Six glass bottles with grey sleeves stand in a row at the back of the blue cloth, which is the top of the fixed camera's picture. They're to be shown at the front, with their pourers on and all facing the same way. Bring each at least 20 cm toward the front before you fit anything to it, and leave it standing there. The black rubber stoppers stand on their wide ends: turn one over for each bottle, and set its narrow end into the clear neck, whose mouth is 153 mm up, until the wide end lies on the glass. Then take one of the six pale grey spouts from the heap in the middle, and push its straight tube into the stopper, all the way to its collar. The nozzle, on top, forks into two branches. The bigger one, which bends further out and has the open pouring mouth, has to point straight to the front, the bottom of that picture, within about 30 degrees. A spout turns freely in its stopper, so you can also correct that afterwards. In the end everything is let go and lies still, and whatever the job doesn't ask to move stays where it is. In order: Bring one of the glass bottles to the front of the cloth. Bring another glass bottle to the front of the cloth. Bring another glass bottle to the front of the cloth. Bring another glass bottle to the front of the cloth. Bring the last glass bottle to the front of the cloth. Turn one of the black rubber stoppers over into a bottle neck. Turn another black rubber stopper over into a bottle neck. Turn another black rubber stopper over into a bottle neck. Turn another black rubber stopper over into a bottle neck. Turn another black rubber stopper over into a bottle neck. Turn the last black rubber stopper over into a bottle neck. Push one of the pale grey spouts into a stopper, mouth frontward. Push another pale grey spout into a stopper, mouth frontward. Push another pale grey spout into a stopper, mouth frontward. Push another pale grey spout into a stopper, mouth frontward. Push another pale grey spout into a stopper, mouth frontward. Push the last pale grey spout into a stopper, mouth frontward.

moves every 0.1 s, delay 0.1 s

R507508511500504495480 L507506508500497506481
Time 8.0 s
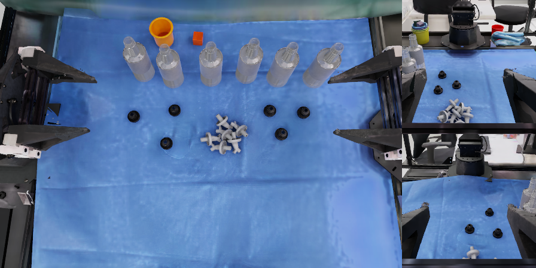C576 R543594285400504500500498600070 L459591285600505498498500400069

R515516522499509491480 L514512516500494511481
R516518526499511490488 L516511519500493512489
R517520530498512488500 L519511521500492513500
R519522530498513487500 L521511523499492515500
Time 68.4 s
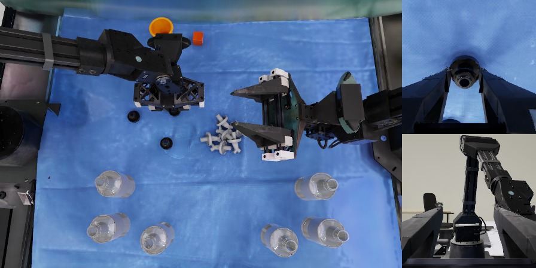C576 R510603288415448500501499600045 L478666308498600500600502500013

L500500500500499500487
L500500500500500500488
L500500500500500500488
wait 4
L501493500
L501487500
L503471500501500497490
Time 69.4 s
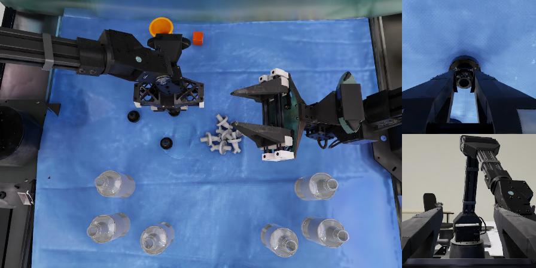C576 R510603288415448500501499600045 L477666308497600499600503500013

L507456500502500493490
L511455497504500487490
L513461495505500482490
L512469493505501479490
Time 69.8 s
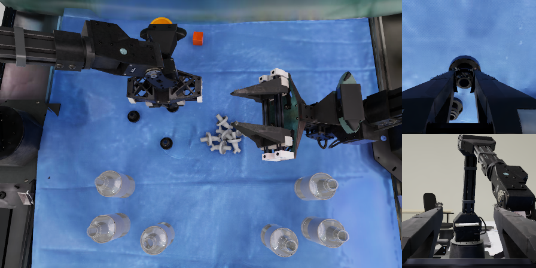C576 R510603288415448500501499600045 L479653307511599503599489500013

L512473492505501477490
L512474492504500476490
L513474492504501476490
L513474492503501476490
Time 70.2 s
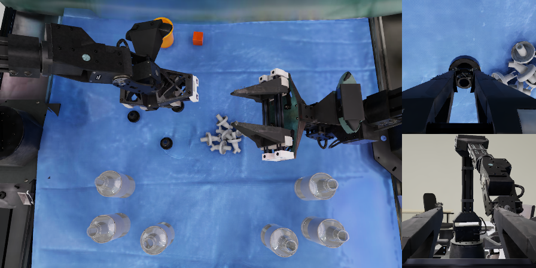C576 R510603288415448500501499600045 L483646304534594508594466499013

L513474491503501476490
L513473491502501476490
L513473491502501476490
L513472491501501476490
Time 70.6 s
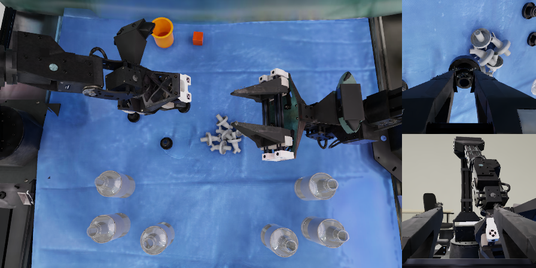C576 R510603288415448500501499600045 L487638301558581510581442497013

L513472490501502476490
L513471490501502476490
L513471489500502476490
L514470489499502476490
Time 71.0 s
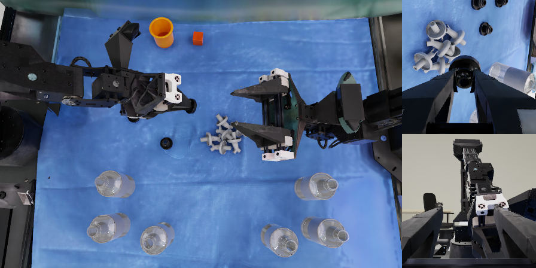C576 R510603288415448500501499600045 L491630298578562509562422496013

L514469489499502476490
L513470489499503476490
L513469488498503476490
L513469488498503476490
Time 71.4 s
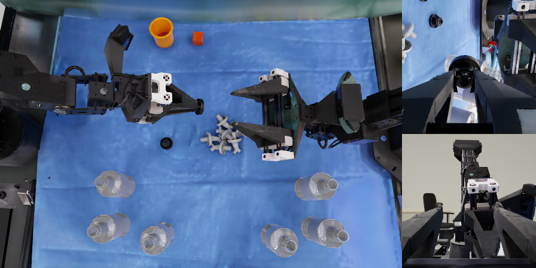C576 R510603288415448500501499600045 L495620294592538506538408497013

L513469487498504477490
L513472488497504478490
L512473488497504478490
L510478491497503482490
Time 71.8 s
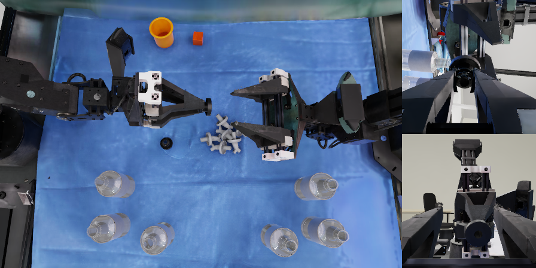C576 R510603288415448500501499600045 L499609290599512502512401500013

L507484492498502487490
L505491496499501493490
L503496498500501496490
L502498500
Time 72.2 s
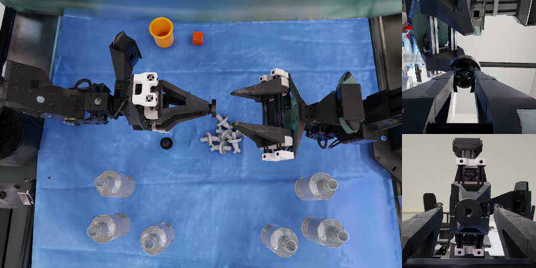C576 R510603288415448500501499600045 L501605288600501499501400502013

L502498501
L502499501
L502499501
L502499501
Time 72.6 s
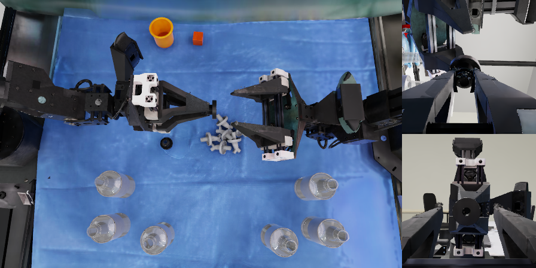C576 R510603288415448500501499600045 L501606288600501499501400502013

L502498501
L501498501
L501498501
L501497501
L501498501
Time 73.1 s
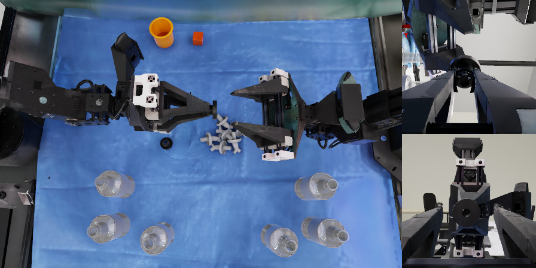C576 R510603288415448500501499600045 L501605288600500499500400502013

hold
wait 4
R493500500
R488500500
R485501500499499500500
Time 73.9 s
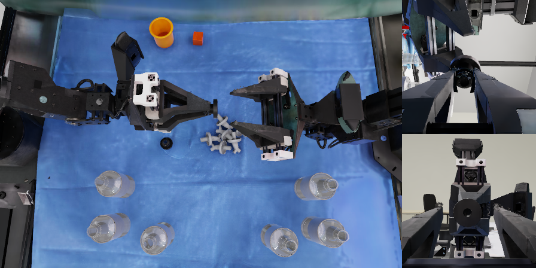C576 R509602288415447500501498600045 L501605288600500499500400501013

R485505500
R487505500
R489506500
R489505500
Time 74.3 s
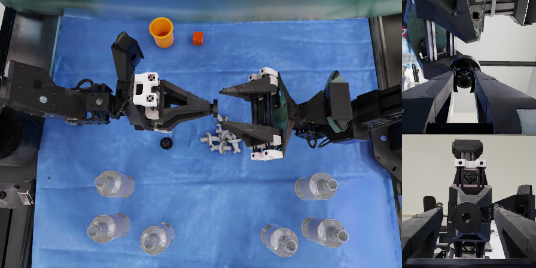C576 R504602288415447500501499600045 L501605288600500499500400501013

R491505499
R492505499
R492505499
R494505499
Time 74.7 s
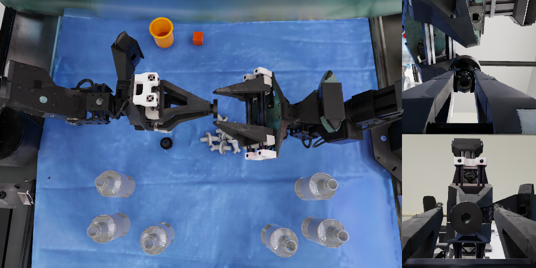C576 R502602288415447500501499600045 L501605288600500499500400501013

R496505499
R497505499499499499460
R497505499499499499460
R497504499499500500469
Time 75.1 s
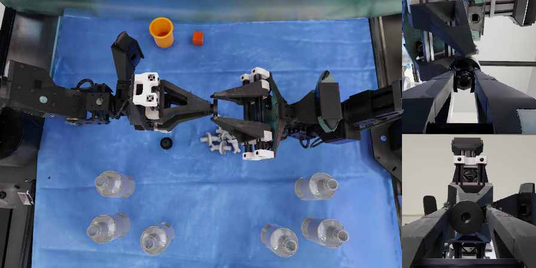C576 R502602288415447500500499600026 L501605288600500499500400501013

R498504500499500499474
R498504499500500499474
R498504500500500499474
R498503500
R498504500
R498504500
R498503500
R498503500
R498503500
R498503500
R498503500
R498503500 L500500499500500500526
R498503500 L500500499500500500526
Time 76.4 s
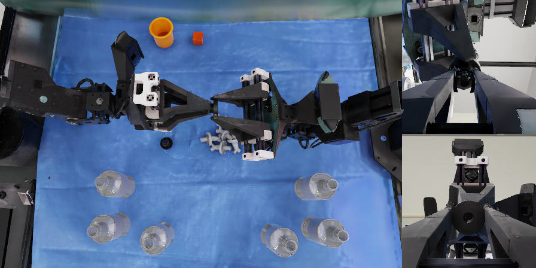C576 R502603288415447500500499600026 L501605288600500499500400501018

R498504500 L500500499500500500520
hold
hold
hold
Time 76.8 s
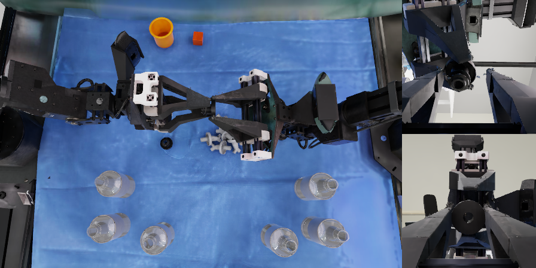C576 R501604288415447500500499600026 L501605289600500500500400501037

hold
R501500500 L498500500
L497500499
R509499499500500499490 L485502501501500502500
R516499498 L474504502501499504500
R525498493500499493490 L467514505502498510500
R530498487500498488490 L466522507503497515500
R529499480501496483490 L469531510504497520500
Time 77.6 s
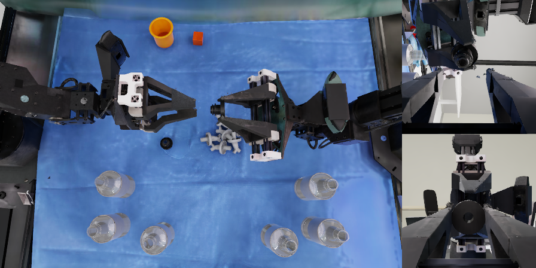C576 R507603287412453500500499600026 L493608289600509501509400499037

R527502476502495479490 L471534512504496522500
R527504473502494478490 L473536513504496523500
R528506472503494478490 L473537512504497524500
R529508472503493478490 L473536513504497524500
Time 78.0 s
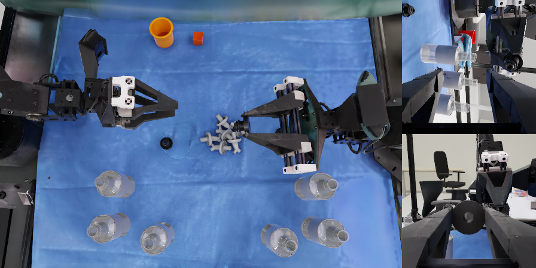C576 R516603278403476493493498600026 L484618292594534505534406495037

R530509472504492479490 L473535512503497524500
R530511471504492479490 L473535512502497524500
R529512471505491480490 L474534511502497524500
R529513470505490480490 L475532511502498524500
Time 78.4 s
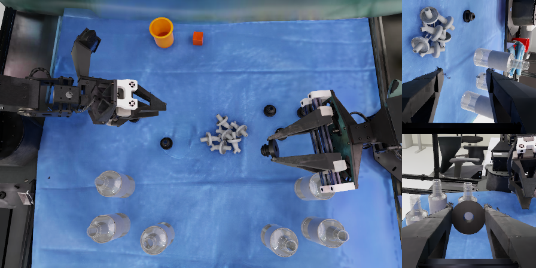C576 R525605268401500483483497598026 L476630296581558509559419494037

R529512471505490480490 L477529511501498524500
R529513471506489480490 L478527510499498524500
R527512472506489480490 L479528510498497524500
R525509473507489480490 L479527510498497524500
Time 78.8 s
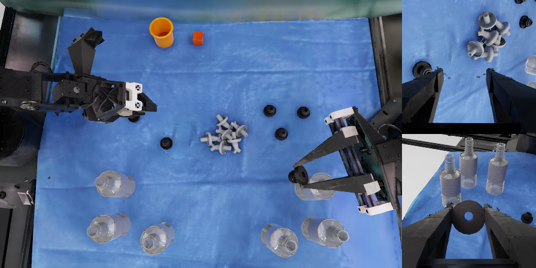C576 R535609259407524472470496595026 L468639299562578510579439494037

R523507473507489481490 L479527509498498524500
R522506475507489481490 L479525508497498524500
R521506476507489481490 L479524508496498524500
R520507476507490481490 L479523508496497524500
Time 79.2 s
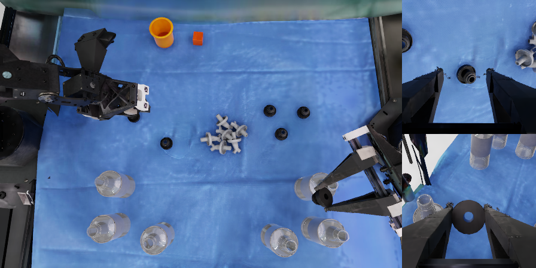C576 R544612251420547464457496590026 L462648301538592508593462496037

R520506476508490481490 L480522508495497524500
R519506478509489482490 L481521507495497523500
R517506480510490482490 L480520507494497523500
R517507481510491482490 L483516505495498519500
